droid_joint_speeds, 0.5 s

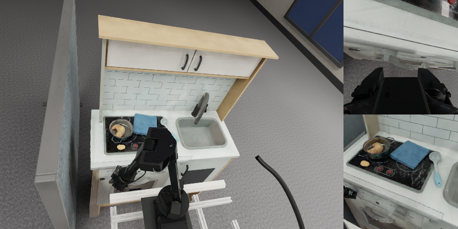R joints 70 19 60 106 -35 -52, 148 132 -22, 50 -22 -84, 14 -93 33, 49. Camera -207 242 763, 61 -33 -72, -20 -94 27

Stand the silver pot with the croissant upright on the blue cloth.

[-0.57, -0.64, 0.47, -1.67, 0.59, 1.20, 0.00]
